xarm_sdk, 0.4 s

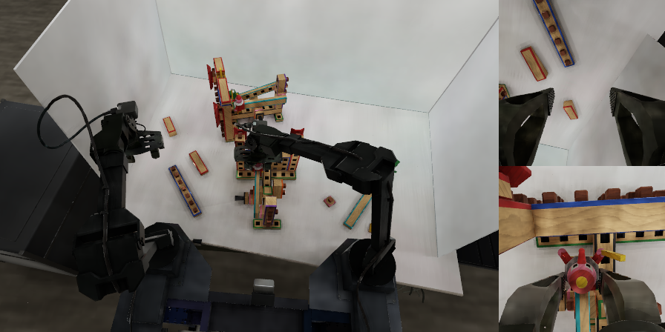R 303 31 116, 9 -1 -100, 1 -100 1, 34. L 230 361 263, 19 5 -98, -28 96 0, 55. Camera -197 31 996, 50 3 -87, 7 -100 1
right.set_servo_cartesian([303.4, 31.5, 116.2, 179.5, -5.2, 0.5])
right.set_gripper_position(422)
left.set_servo_cartesian([229.8, 360.6, 263.0, -179.9, 11.5, -163.8])
left.set_gripper_position(692)

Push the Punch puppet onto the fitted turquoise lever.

right.set_servo_cartesian([301.9, 43.8, 117.5, 181.4, -7.6, 2.4])
right.set_gripper_position(0)
left.set_servo_cartesian([234.0, 361.7, 264.4, -179.8, 11.9, -163.4])
